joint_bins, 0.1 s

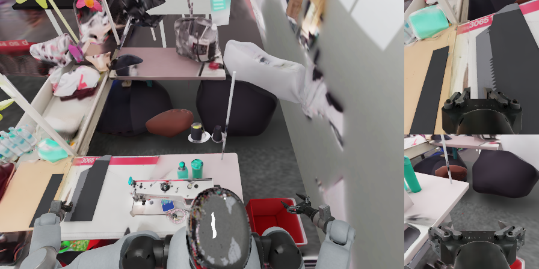R joints -108 65 85 113 15 -27 -67, 300 -451 180, 75 34 -57, 39 -92 -3, 102. L joints 109 -16 -39 -54 -57 1 20, 361 841 39, 64 27 -72, 2 -94 -34, 30. Camera -109 34 1271, 62 -2 -78, -3 -100 0

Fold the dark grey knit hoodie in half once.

128 128 128 128 128 128 128 255 159 124 93 116 131 133 129 91
